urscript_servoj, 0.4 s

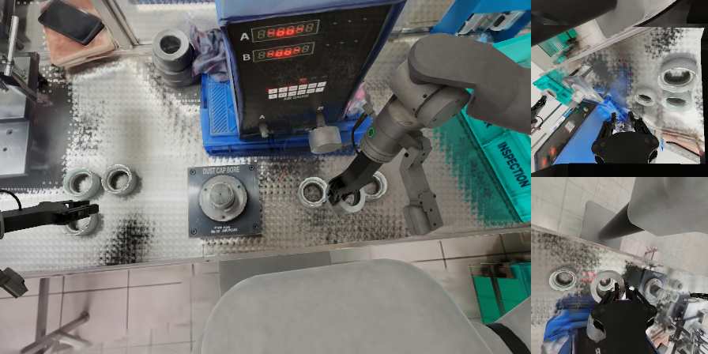R joints 124 50 -121 -118 15 -54 57, 237 -104 175, -31 31 -90, -27 88 39, 12. L joints -52 114 70 -106 100 -42 55, 285 375 139, 25 -61 -75, 40 77 -49, 28. Camera 131 43 756, 27 -3 -96, -12 -99 0
servoj([2.1584, 0.8785, -2.1135, -2.0524, 0.2689, -0.9342, 0.9867]) # right
rq_move(212) # right
servoj([-0.9006, 1.9867, 1.2231, -1.8539, 1.7456, -0.7355, 0.9543]) # left
rq_move(155) # left

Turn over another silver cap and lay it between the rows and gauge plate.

servoj([1.8543, 0.9895, -1.7689, -2.0248, -0.0180, -0.9086, 0.5351]) # right
rq_move(255) # right
servoj([-0.8222, 1.8365, 1.2709, -1.8503, 1.4506, -0.6684, 1.0852]) # left
rq_move(154) # left
